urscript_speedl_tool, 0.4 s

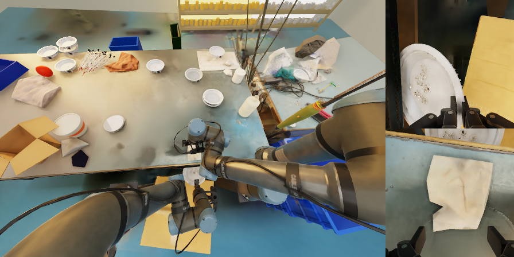R 42 727 200, 0 100 0, -98 0 -22, 87. L 67 820 -49, -5 93 37, 13 37 -92, 9. Camera 757, 5 91 40, 100 -5 0

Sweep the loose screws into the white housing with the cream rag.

speedl(in_tool([-0.009, -0.030, -0.134, 0.00, 0.00, 0.00]), a=5) # right
rq_move(0) # right
speedl(in_tool([0.000, 0.000, 0.000, 0.00, 0.00, 0.00]), a=5) # left
rq_move(254) # left
